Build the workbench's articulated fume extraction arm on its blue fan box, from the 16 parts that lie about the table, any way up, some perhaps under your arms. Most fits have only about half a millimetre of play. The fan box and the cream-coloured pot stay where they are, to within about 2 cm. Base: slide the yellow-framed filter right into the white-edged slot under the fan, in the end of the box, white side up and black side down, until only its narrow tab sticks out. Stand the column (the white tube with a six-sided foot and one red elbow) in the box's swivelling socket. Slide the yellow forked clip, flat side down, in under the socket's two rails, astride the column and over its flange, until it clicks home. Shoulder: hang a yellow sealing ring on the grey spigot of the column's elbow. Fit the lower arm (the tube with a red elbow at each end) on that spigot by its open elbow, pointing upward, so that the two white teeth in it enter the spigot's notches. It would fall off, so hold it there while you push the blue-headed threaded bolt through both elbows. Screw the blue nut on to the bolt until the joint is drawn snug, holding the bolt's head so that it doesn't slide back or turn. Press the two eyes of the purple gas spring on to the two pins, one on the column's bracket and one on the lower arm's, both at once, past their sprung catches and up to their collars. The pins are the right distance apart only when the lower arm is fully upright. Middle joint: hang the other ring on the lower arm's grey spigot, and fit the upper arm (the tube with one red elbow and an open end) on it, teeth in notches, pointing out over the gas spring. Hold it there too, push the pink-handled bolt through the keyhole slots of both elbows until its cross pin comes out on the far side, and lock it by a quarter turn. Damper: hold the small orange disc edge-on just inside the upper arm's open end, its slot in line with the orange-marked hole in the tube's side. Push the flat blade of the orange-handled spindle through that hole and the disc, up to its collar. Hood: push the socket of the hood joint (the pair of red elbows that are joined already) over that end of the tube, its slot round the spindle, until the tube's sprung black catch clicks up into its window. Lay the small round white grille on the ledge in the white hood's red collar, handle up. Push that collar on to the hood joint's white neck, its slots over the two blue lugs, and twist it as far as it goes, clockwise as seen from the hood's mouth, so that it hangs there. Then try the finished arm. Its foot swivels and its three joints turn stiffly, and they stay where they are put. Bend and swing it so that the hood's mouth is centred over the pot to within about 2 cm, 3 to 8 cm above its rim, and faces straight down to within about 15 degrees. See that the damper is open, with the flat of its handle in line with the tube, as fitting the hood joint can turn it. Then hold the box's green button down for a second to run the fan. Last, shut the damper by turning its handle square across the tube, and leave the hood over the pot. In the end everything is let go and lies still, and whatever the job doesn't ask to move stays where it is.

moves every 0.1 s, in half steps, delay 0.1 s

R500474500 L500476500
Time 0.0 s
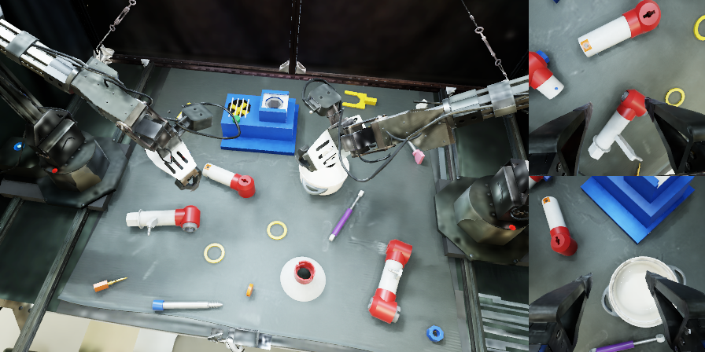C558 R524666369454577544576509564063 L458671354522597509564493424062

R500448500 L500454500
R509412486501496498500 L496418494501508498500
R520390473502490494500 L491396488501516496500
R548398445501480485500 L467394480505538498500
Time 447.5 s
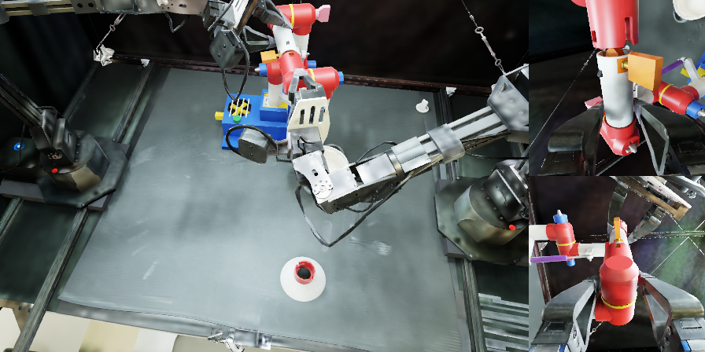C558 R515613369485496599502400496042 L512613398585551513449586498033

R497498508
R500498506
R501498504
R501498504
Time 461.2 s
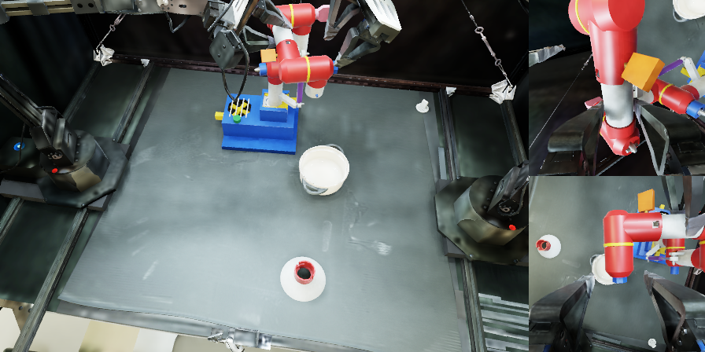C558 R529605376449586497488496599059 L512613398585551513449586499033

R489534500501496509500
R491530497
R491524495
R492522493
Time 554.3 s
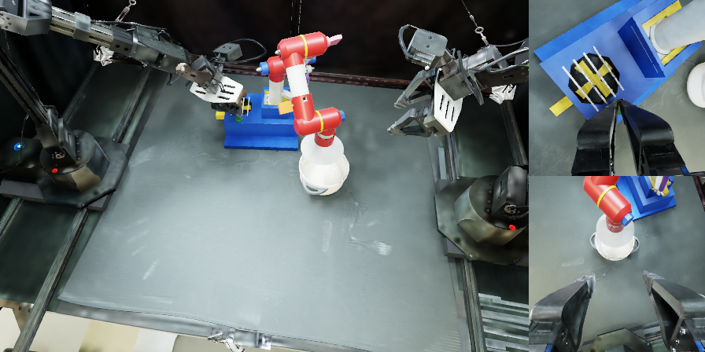C558 R559631361443578525540499592056 L486677406548586516576468443000

hold
hold
hold
hold
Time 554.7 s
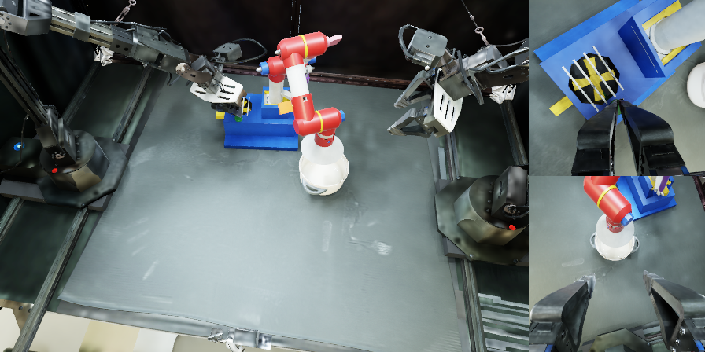C558 R559631361443578525540499592056 L486677406548586516576468443000

hold
hold
hold
hold
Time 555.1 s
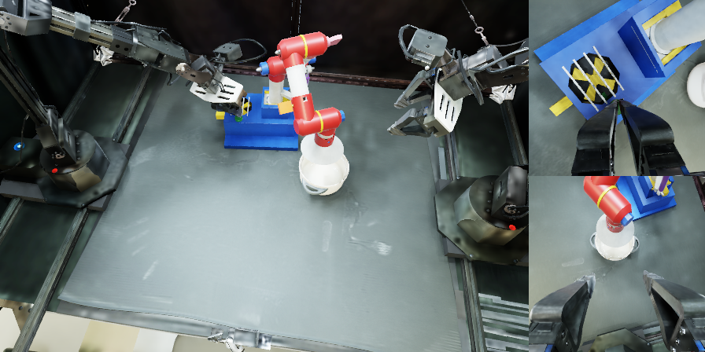C558 R559631361443578525540499592056 L486677406548586516576468443000

hold
hold
hold
hold
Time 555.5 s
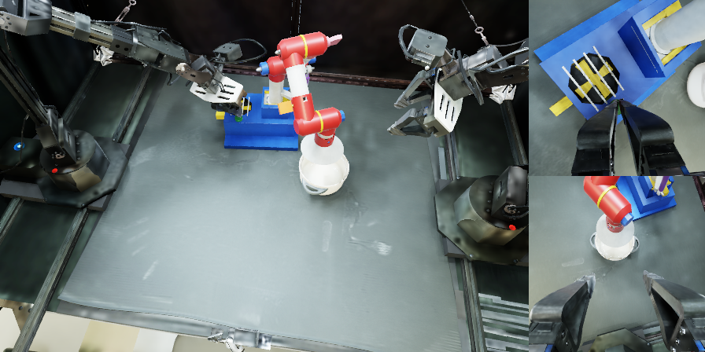C558 R559631361443578525540499592056 L486677406548586516576468443000

hold
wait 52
L496490499
L494478500
L491456497
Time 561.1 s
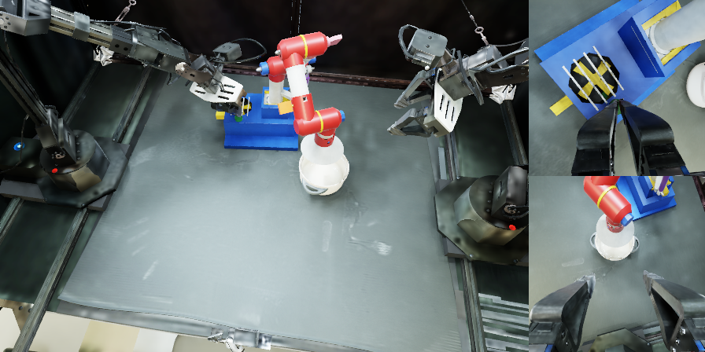C558 R559631361443578525540500592057 L485677406548587516576468444000

L489438496
L512430462499510480500
L533432427496518464500
L542438396498522448500
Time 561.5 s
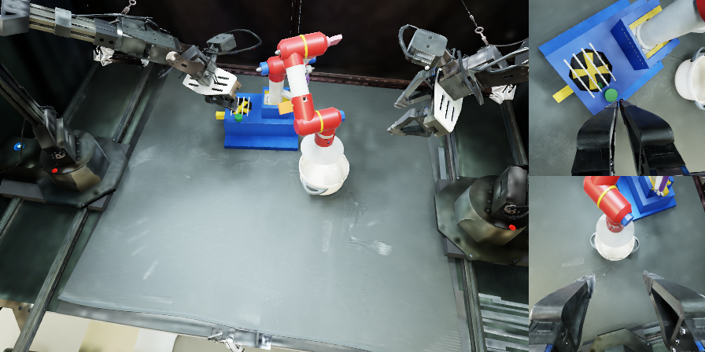C558 R559631361443578525540500592057 L484668402552584513573464443000

L538442384498520440500
L533436393499514434500
L528430404499508432500
L534426425503502433500
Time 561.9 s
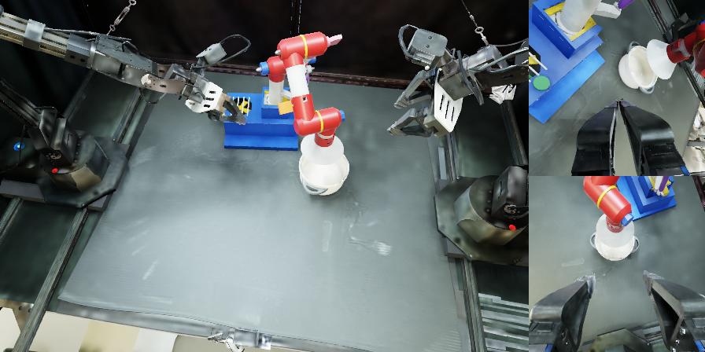C558 R559631361443578525540500592057 L491658382580560505549440437000

L541420440505496434500
L544426461507486441500
L545434476510480448500
L536450490512476460500
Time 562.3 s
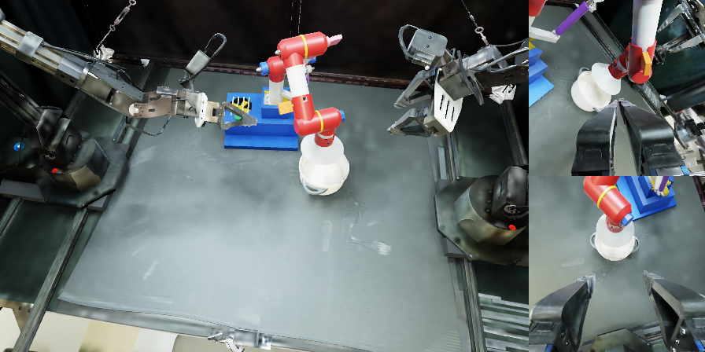C558 R559631361443578525540499592057 L499643371597522510524427436000

L529456496513474464500
L520468499510478474500
L513474500508482479500
L508484501506490489500
